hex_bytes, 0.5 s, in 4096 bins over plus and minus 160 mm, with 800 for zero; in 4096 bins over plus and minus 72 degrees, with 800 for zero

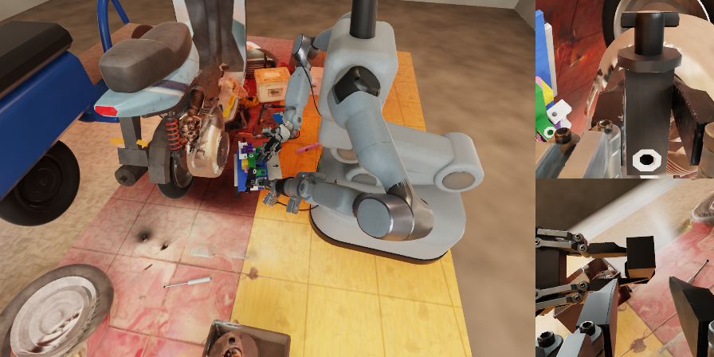R -30 808 776, -49 7 -87, -77 43 47, 34. L -68 832 686, -77 43 47, -60 -74 -30, 26. Camera 1126, 0 76 65, 100 0 0

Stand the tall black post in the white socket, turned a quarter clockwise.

81D80D9627E18037F4A98800800800800800800FFF
